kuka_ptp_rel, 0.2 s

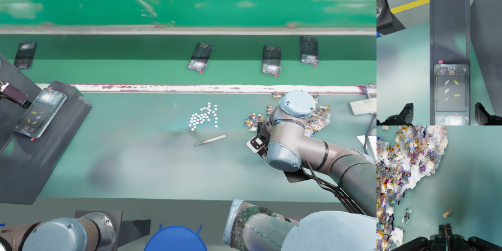R joints 71 -95 147 -141 -90 -116, 329 -277 15, 0 0 -100, -99 -14 0, 4. L joints 98 -105 112 -97 -89 27, 359 495 263, 0 0 -100, 31 95 0, 88. Camera 71 -16 754, 41 2 -91, 2 -100 -1

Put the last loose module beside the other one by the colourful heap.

R: PTP_REL {A1 0.00, A2 -0.10, A3 0.00, A4 0.08, A5 0.00, A6 0.00}
R: GRIP(15.9)
